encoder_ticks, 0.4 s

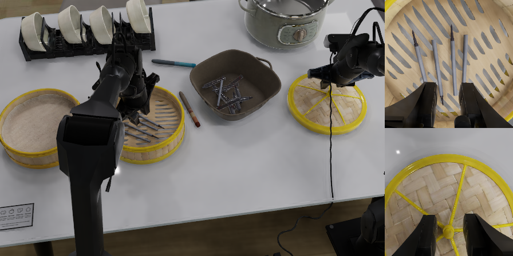R joints -11 106 -70 0 27 5, 431 -354 74, 44 -6 -90, -15 -99 -1, 24. L joints -19 120 -96 0 66 -65, 405 160 91, 10 -6 -99, 70 -71 11, 21. Camera -298 165 966, 59 -12 -80, -18 -98 1
1924,3259,1251,2048,2354,2102,24,1833,3412,959,2049,2803,1307,21

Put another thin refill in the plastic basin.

1924,3259,1251,2048,2354,2102,24,1836,3463,954,2061,2827,1217,21
